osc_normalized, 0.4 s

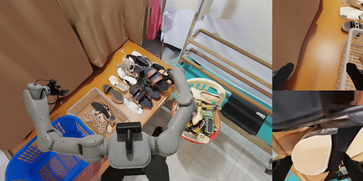R 632 -367 108, 38 -1 -93, 87 34 35, 71. L 467 511 300, 51 -28 -81, -48 -88 -1, 82. Camera -119 -45 1349, 46 0 -89, -4 -100 -2

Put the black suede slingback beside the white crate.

[0.030, -0.093, 0.191, -0.003, 0.006, -0.010, 0.25, 0.000, 0.000, 0.000, 0.000, 0.000, 0.000, -1.00]
